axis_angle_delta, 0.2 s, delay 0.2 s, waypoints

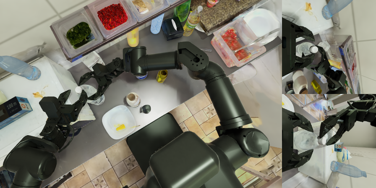R 502 223 256, 0 95 -31, 100 0 1, 77. L 505 225 315, 68 -39 -62, -50 -87 0, 58. Camera 238 29 1006, 14 -8 -99, -51 -86 0

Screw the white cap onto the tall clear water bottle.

right rotation: -0.82 0.53 -0.19 0.6; gripper: 6.5
left position: -0.4 -0.6 0.1; rotation: -0.01 0.00 1.00 14.8; gripper: 2.2
